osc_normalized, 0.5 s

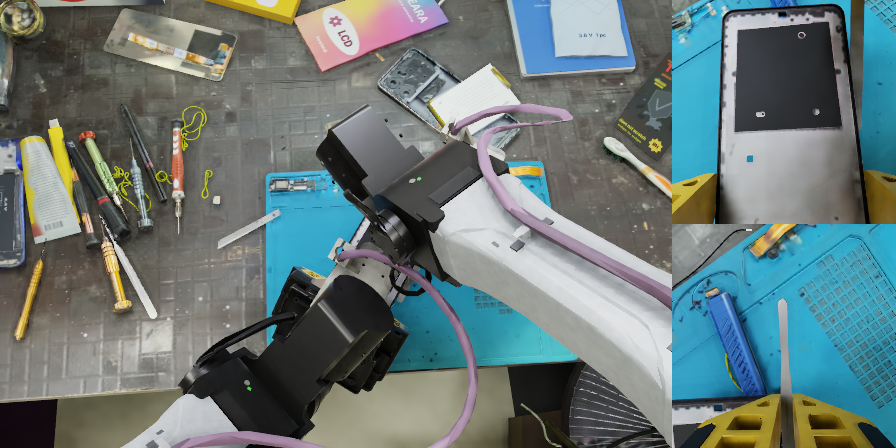R 302 -103 73, 28 -26 -93, -57 -82 5, 6. L 235 -11 49, 53 -35 -77, -57 -82 -1, 73. Camera 99 15 699, 33 -2 -94, -7 -100 0

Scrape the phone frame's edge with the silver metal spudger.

[0.003, -0.004, 0.006, 0.008, 0.007, -0.001, 1.00, 0.004, -0.007, 0.003, 0.006, -0.014, 0.026, 0.32]
